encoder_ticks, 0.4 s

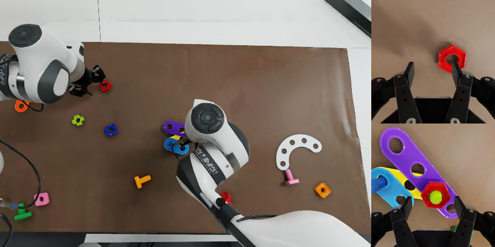R joints 26 23 8 -104 -2 127 3, 523 -37 50, -1 2 -100, 56 -83 -2, 74. L joints 3 37 -13 -83 9 119 -52, 715 365 40, 0 0 -100, 68 -74 0, 59. Camera 459 14 760, 15 -2 -99, 0 -100 2
2347,2313,2141,866,2020,3490,2079,74,2078,2470,1898,1106,2151,3402,1459,59

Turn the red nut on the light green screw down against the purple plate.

2269,2326,2232,872,1947,3493,1463,74,2078,2470,1898,1106,2151,3402,1459,59
